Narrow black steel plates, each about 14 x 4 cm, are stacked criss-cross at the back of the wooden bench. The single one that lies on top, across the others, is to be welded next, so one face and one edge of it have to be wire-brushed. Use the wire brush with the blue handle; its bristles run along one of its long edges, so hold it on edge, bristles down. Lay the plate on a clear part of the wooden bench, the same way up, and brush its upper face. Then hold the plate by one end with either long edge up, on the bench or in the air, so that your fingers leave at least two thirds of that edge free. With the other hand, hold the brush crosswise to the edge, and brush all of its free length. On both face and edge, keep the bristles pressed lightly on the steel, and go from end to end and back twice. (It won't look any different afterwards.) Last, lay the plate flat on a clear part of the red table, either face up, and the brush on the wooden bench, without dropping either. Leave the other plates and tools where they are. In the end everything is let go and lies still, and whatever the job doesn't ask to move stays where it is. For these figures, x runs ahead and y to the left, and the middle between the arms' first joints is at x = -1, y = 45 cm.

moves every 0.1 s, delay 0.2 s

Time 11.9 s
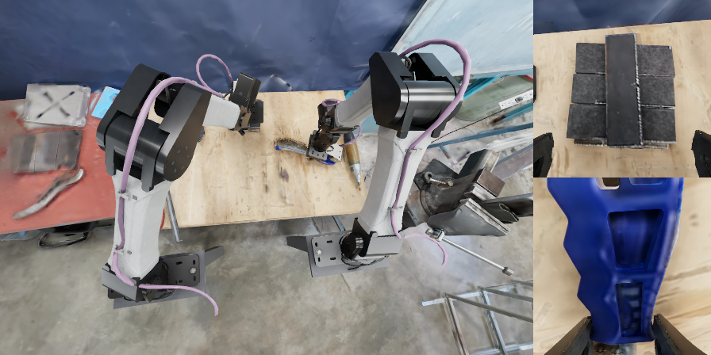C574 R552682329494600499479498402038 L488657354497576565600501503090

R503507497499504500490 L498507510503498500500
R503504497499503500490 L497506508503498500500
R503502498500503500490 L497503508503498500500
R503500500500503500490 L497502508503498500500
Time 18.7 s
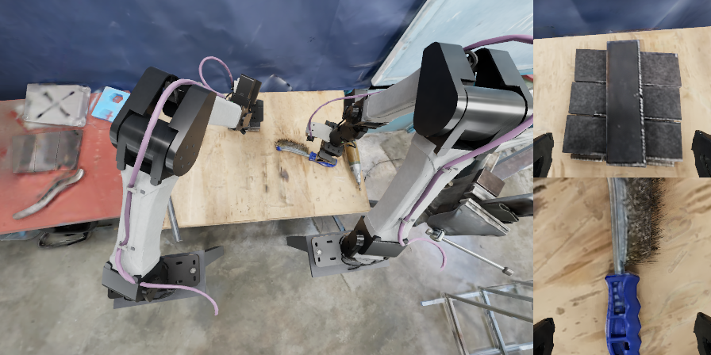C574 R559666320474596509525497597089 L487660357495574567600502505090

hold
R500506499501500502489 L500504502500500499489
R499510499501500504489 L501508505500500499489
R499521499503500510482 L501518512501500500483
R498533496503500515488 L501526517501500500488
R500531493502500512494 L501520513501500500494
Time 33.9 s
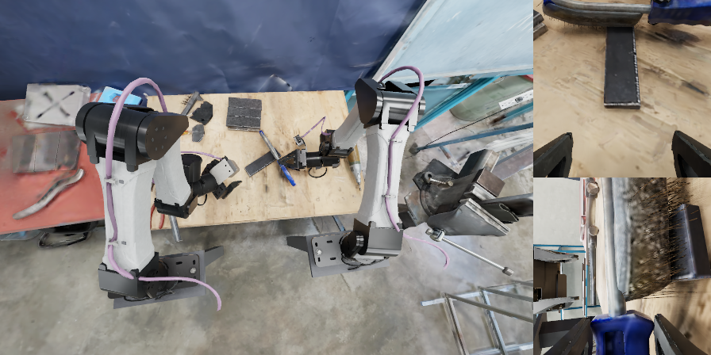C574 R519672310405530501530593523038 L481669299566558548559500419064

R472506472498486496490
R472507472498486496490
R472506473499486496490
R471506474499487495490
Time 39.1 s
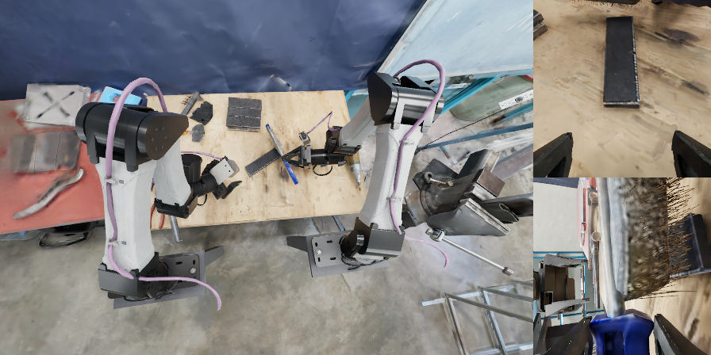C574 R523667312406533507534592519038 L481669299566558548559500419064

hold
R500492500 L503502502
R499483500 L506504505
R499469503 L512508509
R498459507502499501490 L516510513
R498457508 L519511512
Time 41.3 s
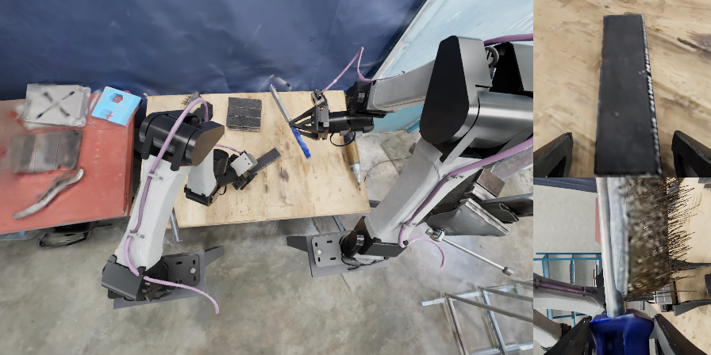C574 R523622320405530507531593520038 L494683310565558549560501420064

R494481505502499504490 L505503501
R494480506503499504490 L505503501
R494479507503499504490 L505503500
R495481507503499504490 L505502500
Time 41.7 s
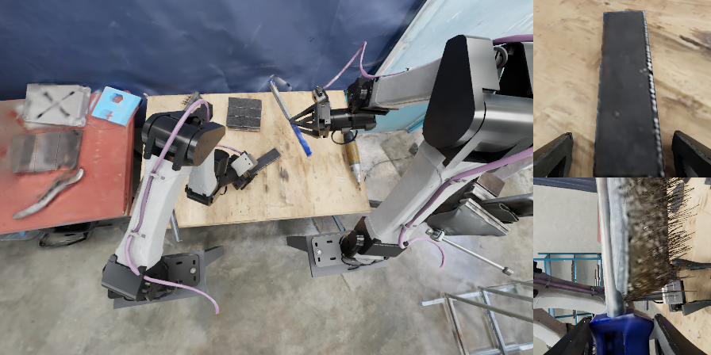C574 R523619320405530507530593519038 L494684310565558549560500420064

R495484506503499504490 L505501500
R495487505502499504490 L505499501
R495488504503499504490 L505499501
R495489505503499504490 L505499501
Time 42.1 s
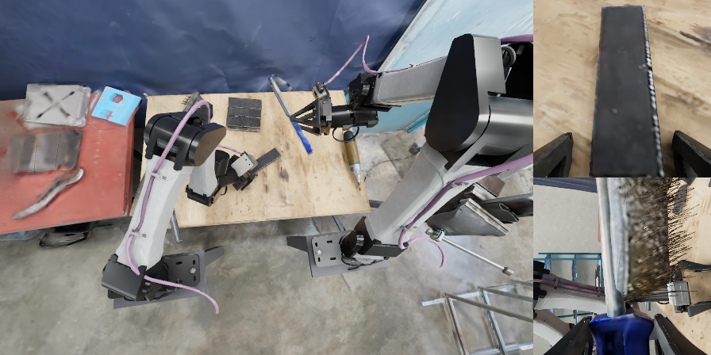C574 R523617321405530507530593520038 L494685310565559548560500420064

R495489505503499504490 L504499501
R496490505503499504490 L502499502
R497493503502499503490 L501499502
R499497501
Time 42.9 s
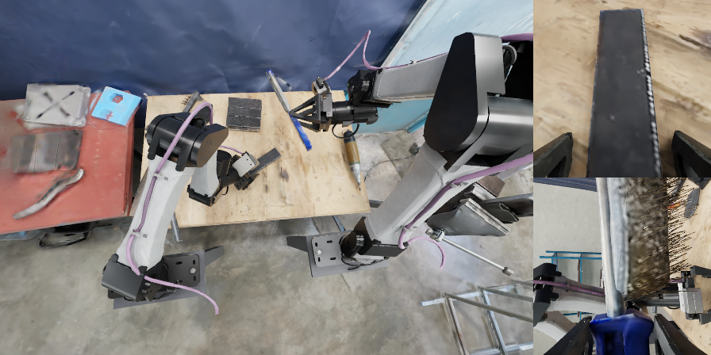C574 R521614322404526506526594522038 L496685310565558549560501420064

hold
R500502500
R500502500
R500502500
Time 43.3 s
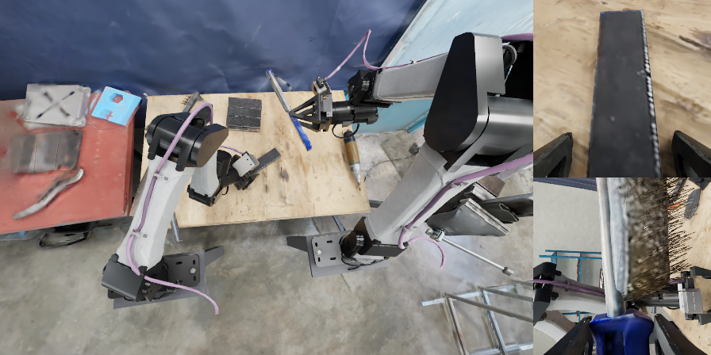C574 R521614322404525506526594523038 L496685310565558549560501420064

R500502500
R500502500
R500502500 L500500500500500500460
R500502500 L500500500500500500460
R500502500 L500500500500500500460
R500502500 L499500500500500500460
R500502500 L499500500500500500460
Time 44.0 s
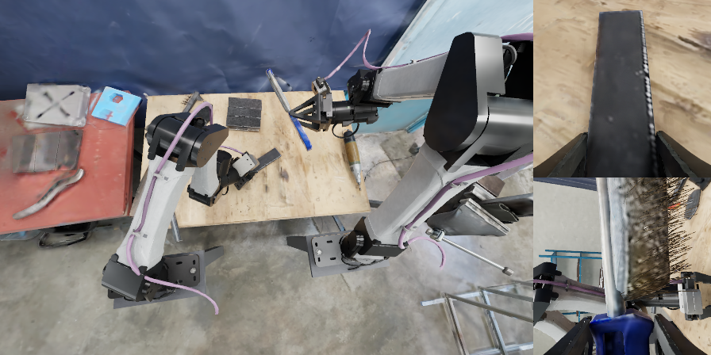C574 R521614322404525506526594523038 L496685310565558549560501420042

R500502500 L499500500500500500460
R500502500 L504488508505500497490
R500502500 L509477516510501495490
R500502500 L511466519512502493490
L513456521514502492490
L511446520512501491490
L511437521510501489490
L512433525508500484490
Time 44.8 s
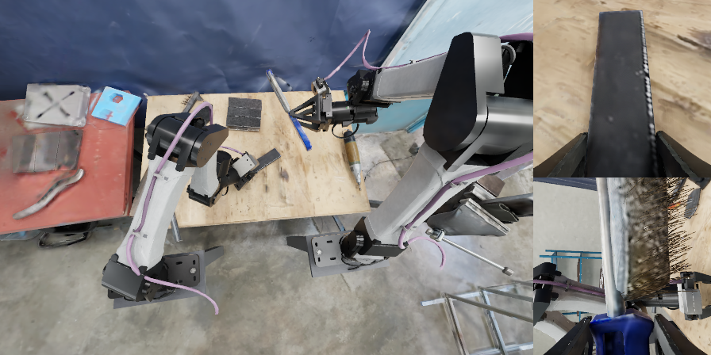C574 R521614322403525506526594522038 L495685309565559549560500420042

L515433529506499479490
L514437528503498474490
L512441523499498472490
L512443519497499471490
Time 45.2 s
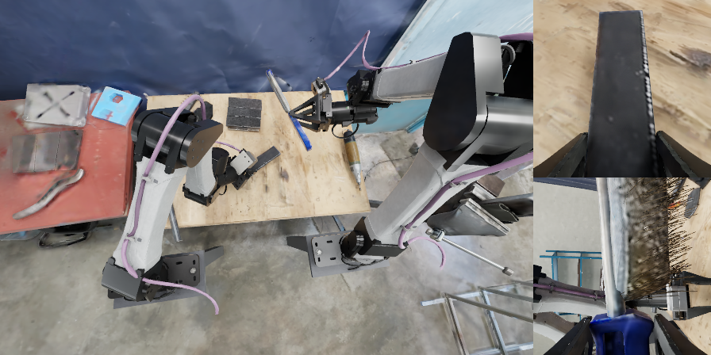C574 R521614322403525506526594522038 L495678309566558548563492423042

L514441518498501471490
L515438519498502470490
L516436520498503470490
L515435519498503470490
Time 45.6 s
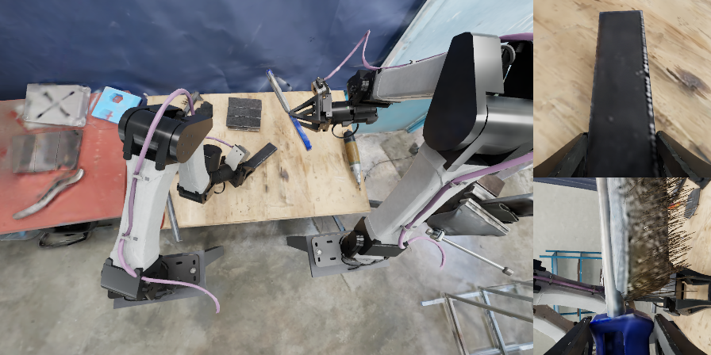C574 R521614322403526506526594522038 L494676309570555546567469433042

L514435519498504470490
L514435519498505471490
L513435519498506471490
L513433520498507472490
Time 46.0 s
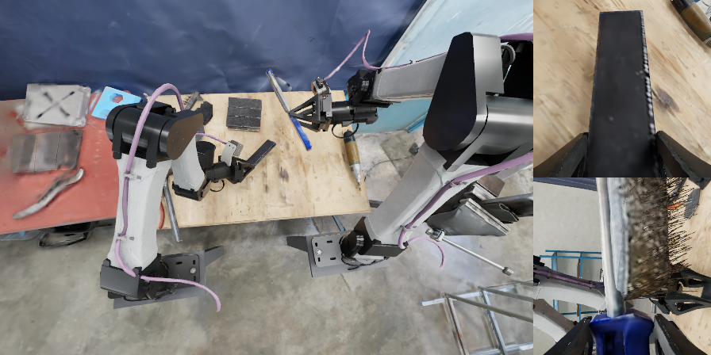C574 R521614322403526506526594522038 L494671308577548542564445446042

L512433519498508472490
L511434517497509473490
L510435515496510473490
R500503499 L509436513495511474490
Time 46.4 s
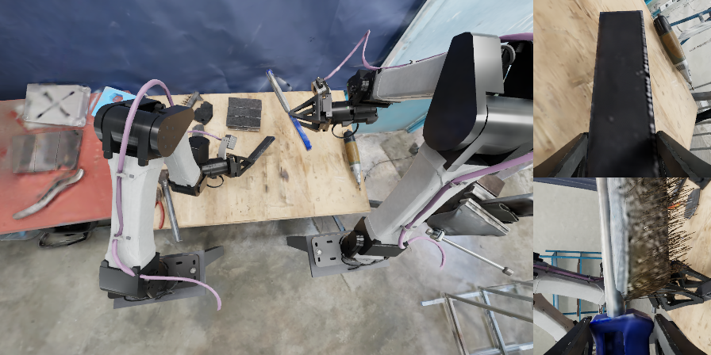C574 R521614322403526506526594522038 L495665310584540538553425460042

R499505498 L508436511494512475490
R498511497 L507436510495514477490
R497515495500499500490 L506437509496515478490
R497515494 L506441508500514482490
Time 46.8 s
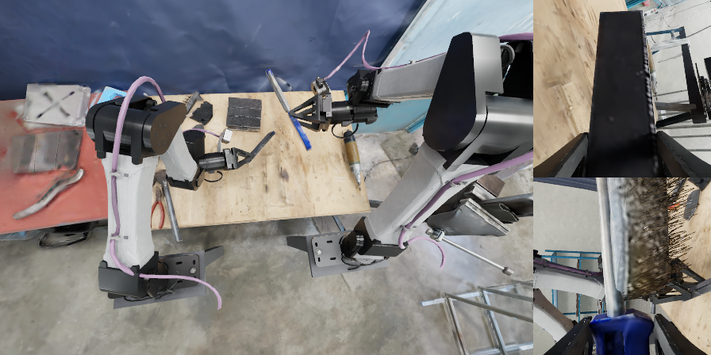C574 R521614323404526506526594523038 L496659311590531532539410478042

R497514494 L505445507502513484490
R498511494500499500490 L504448505504513486490
R498511494 L503450506505513486490
R498512493 L502450507506513487490
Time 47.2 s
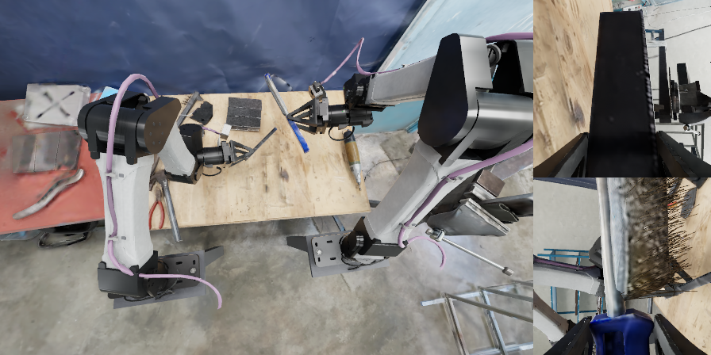C574 R520618322403526506526594523038 L497654312594524525527404491042

R498510493 L501452507509512489490
R498509494499499500490 L501454505509511489490
R498509495 L501454504508511489490
R499507495 L501455505510511490490
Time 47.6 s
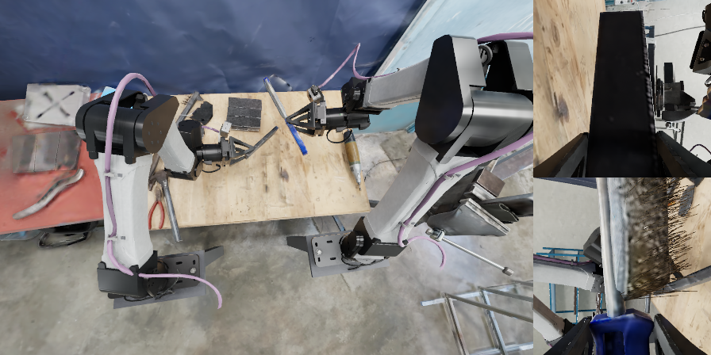C574 R520621321403526505526594524038 L497652312596520520521402500042

R499504496 L501456506514511491490
R500502496 L500458506516510492490
R500502496 L500459505516509493490
R500502496 L500460505516509493490
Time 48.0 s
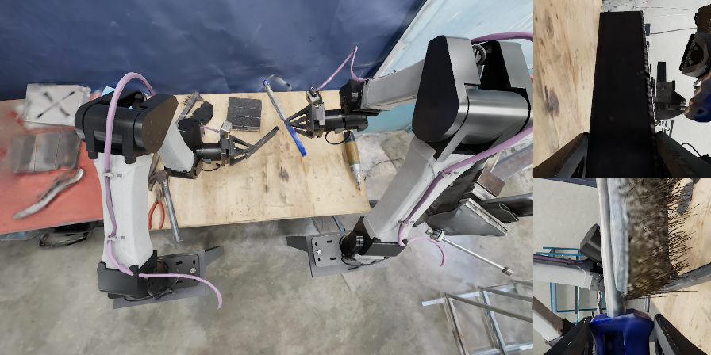C574 R520622321403526505526594523038 L497650312597518518518402505042

R500502496 L500460505516509493490
R500502496 L501463505515508494490
R500502496 L501470503513507495490
R500501498 L502481499510506496490
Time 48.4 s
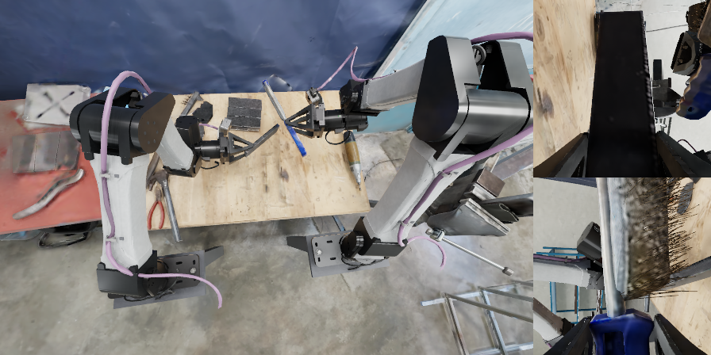C574 R520622321403526504526594523038 L497646313597515517515401501042

L501493496505504498490
L501501495
L500504498
L500505499
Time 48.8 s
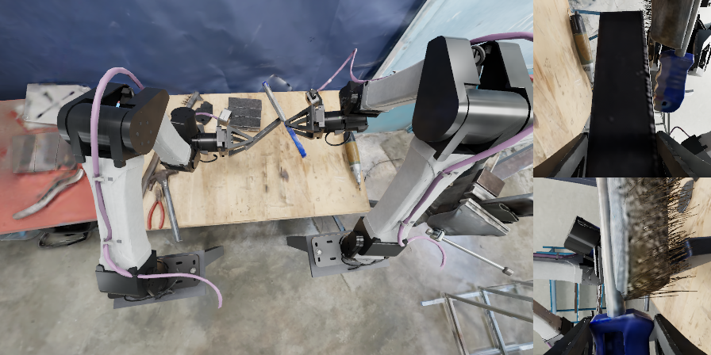C574 R520622320403526504526594523038 L497639314599509512511401489042

L500505500
L500505499
L500505499
L500504499
L500504500
L500504501
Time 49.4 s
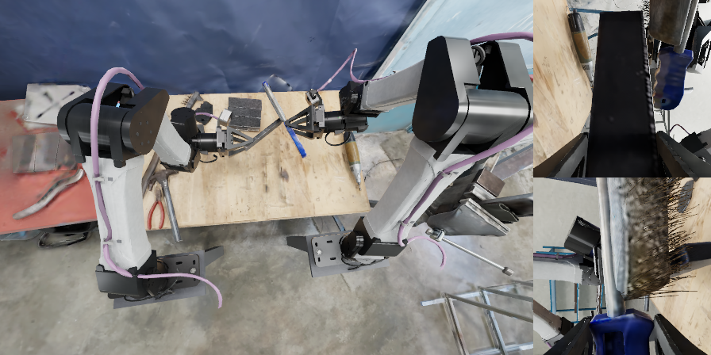C574 R520623320403526504526594523038 L497639314599509511510401489042

L500503501
L500503501
L500503501
L500502500
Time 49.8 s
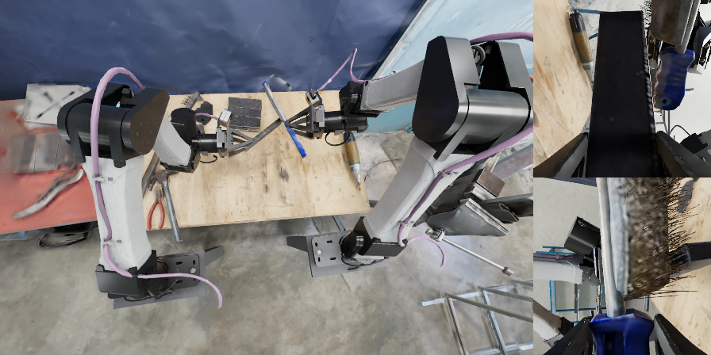C574 R520623320403526504526594523038 L497640314599510512511401489042

hold
hold
hold
hold
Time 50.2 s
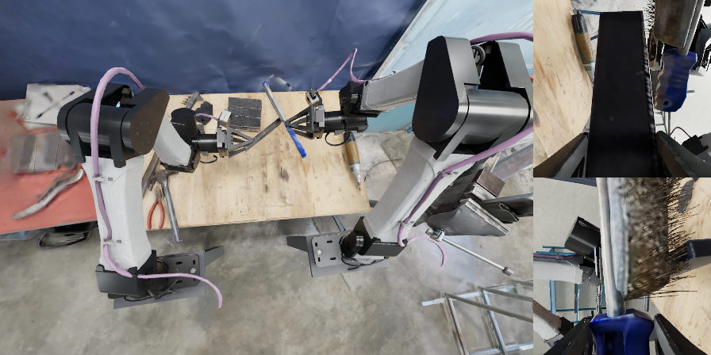C574 R520623320403526504526594523038 L497640314599510513511401490042

R500506499
R501513499
R501519499
R501522500
R494515494501497500490
R487510487501494500490 L501498500
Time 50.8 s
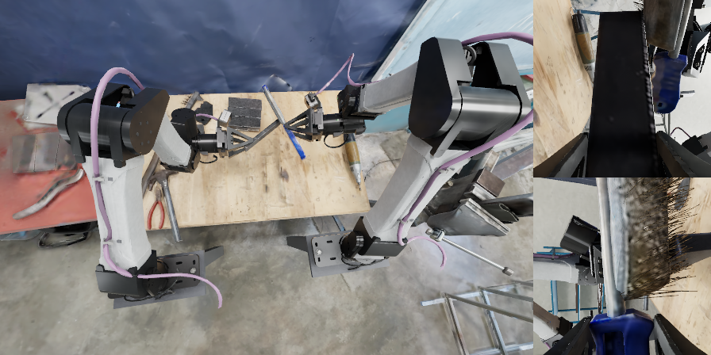C574 R520626320403525504525594522038 L497640314599511513512401491042

R481507480500491499490 L501497500503502499490
R477506475499490499490 L501496500504502499490
R478506473497490498490 L501496500503502499490
R480506473496490498490 L501496500503502499490
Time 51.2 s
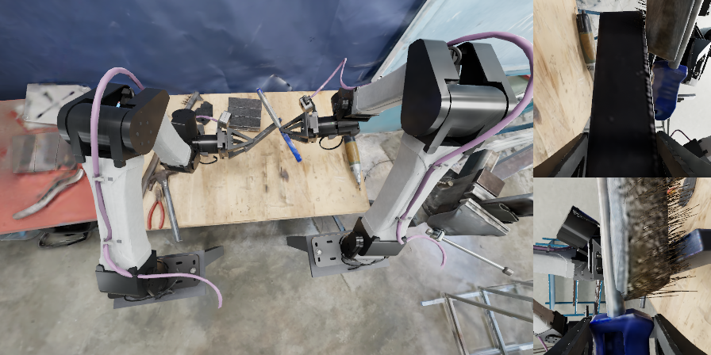C574 R516627317403524499523594527038 L497641314598512514513401493042

R479506473496490497490 L501496500503502498490
R479506473496490497490 L501496500503502498490
R479506472496489496490 L500496500502502499490
R480506473497489496490 L500495500
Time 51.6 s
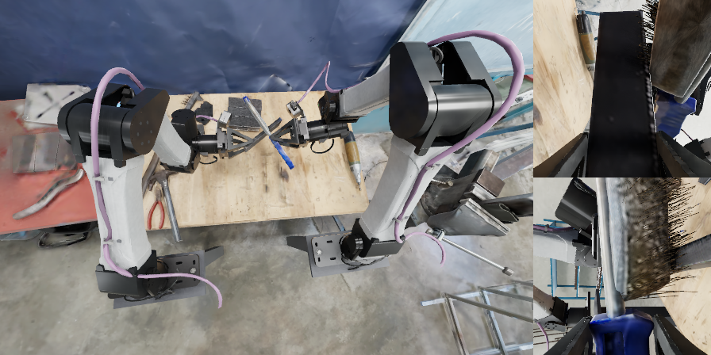C574 R509627310403523489519594529038 L497641314598511514512401492042

R495507487497496496490 L500496500
R510509501497502496490 L501496500
R521509512497508496490 L501497501
R527509518497510495490 L500497500
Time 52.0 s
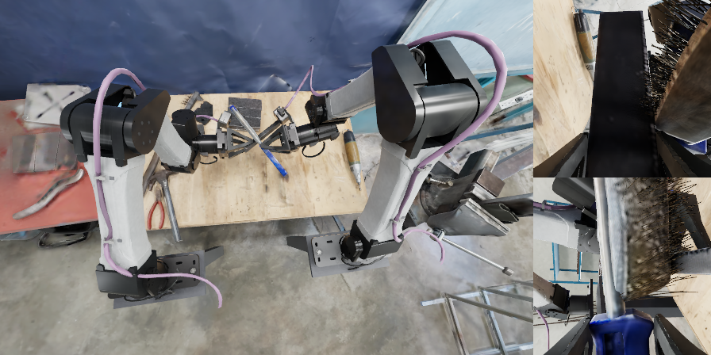C574 R504627305404522481515594531038 L497641314599510513512401491042

R529509521497511495490 L499498499
R528509522497511495490 L500498499
R526509523498511496490 L500498499
R526509524498510496490 L500497499
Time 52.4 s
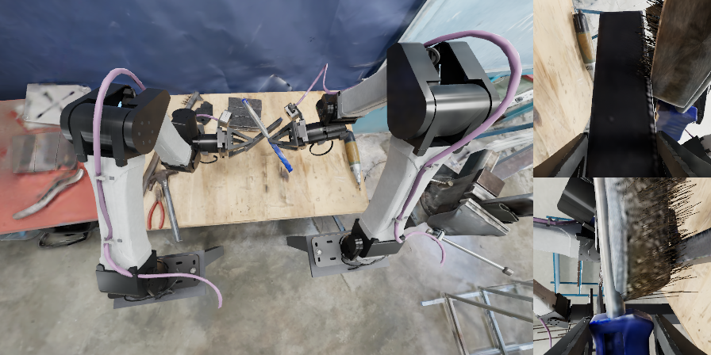C574 R510627310403522490518594528038 L497641314599510512511401491042

R526508526498510496490 L500497500
R527508527498511496490 L500497499
R512508512498505496490 L500498499
R498507498498499496490
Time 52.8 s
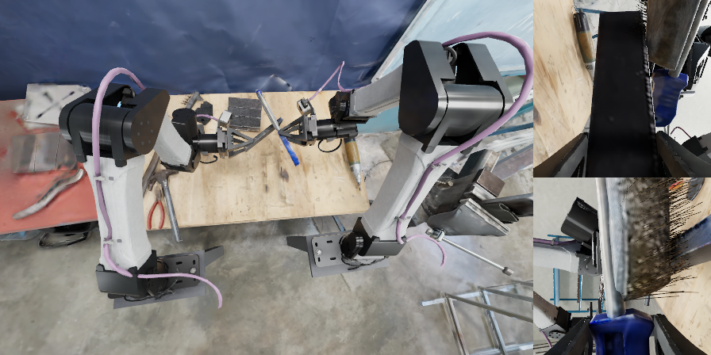C574 R517627316402521500521594526038 L497641314599511512512401492042

R486507486498493496490
R480507479498491496490
R476507475497489496490 L500498501
R476507473497489496490 L500498502
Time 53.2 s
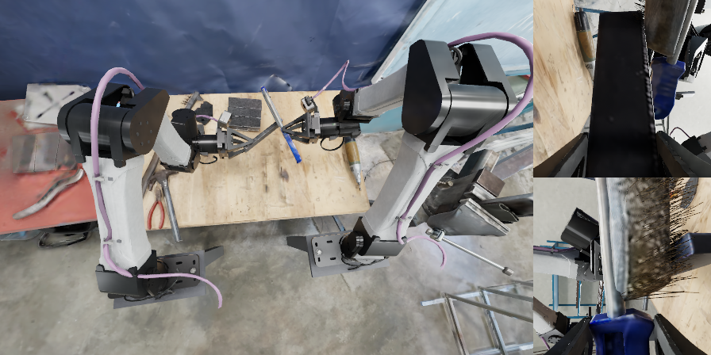C574 R517627317402522501521594526038 L497641313599511512512401493042

R478507472497489495490 L500498502
R478507471497489495490 L500498502
R478507470497488494490 L500498502
R478507470497488494490 L500498502
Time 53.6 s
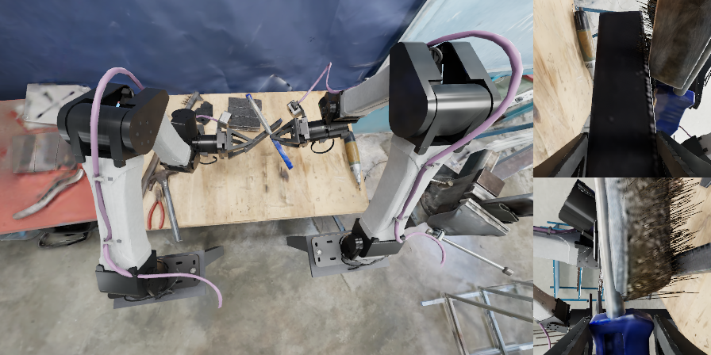C574 R509627311403521490517594529038 L496641313599511512512401492042

R493508484497495494490 L500498502
R509509498497502494490 L500499502
R521509510497507494490 L500499502
R527509516497509493490 L501499502
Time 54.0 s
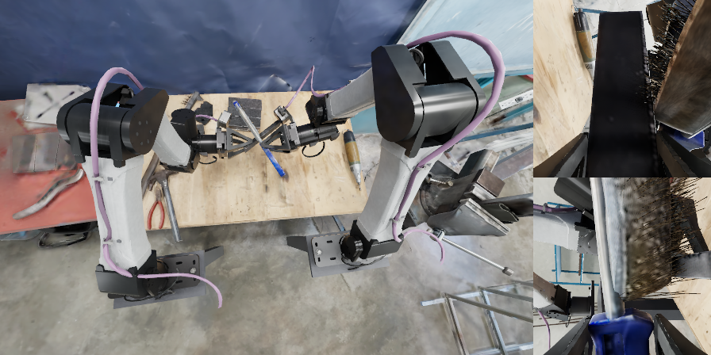C574 R504627305404520481514594531038 L496641313599510512512401491042

R530510522497511493490
R530510523498511493490
R529509524498511493490
R529509526499510493490
